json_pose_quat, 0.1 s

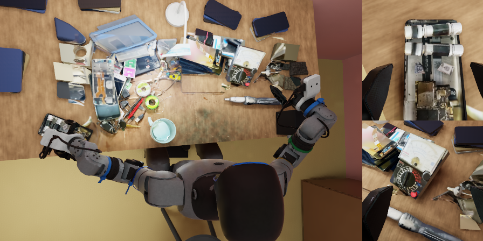R 290 -276 181, 73 32 -60, 37 -93 -5, 82. L 138 444 45, 30 61 -73, 91 -40 4, 82. Camera 149 199 858, 3 -19 -98, -2 -98 19
{"right": {"position": [0.290, -0.276, 0.181], "rotation": [0.105, -0.882, -0.157, -0.432], "gripper": 0.082}, "left": {"position": [0.138, 0.444, 0.045], "rotation": [0.185, -0.775, -0.514, -0.318], "gripper": 0.082}}

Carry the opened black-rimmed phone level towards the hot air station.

{"left": {"position": [0.138, 0.442, 0.030], "rotation": [0.154, -0.770, -0.522, -0.333]}}
